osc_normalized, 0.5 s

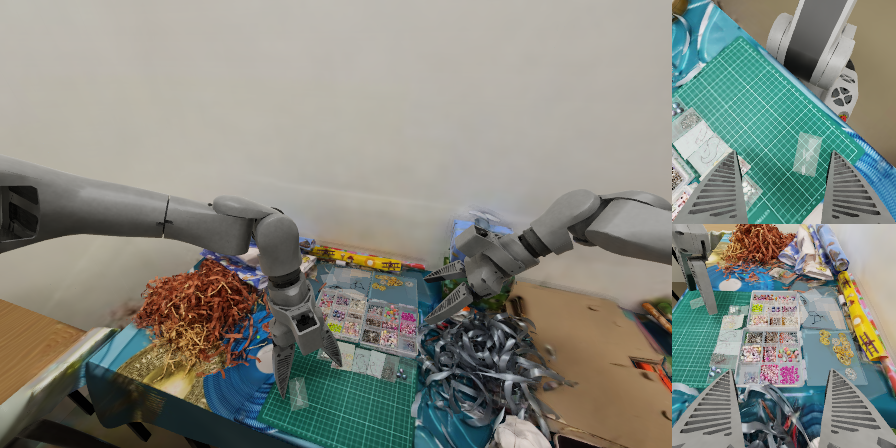R 497 -205 117, 17 59 -79, 97 -26 1, 119. L 352 73 43, -20 -16 -97, -46 89 -5, 119. Base. Camera 45 24 622, 84 -1 -54, -1 -100 0

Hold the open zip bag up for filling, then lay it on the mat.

[0.000, 0.000, 0.000, 0.000, 0.000, 0.000, -0.98, -0.124, 0.212, -0.017, 0.118, -0.091, -0.435, -0.98, 0.000, 0.000, 0.000]
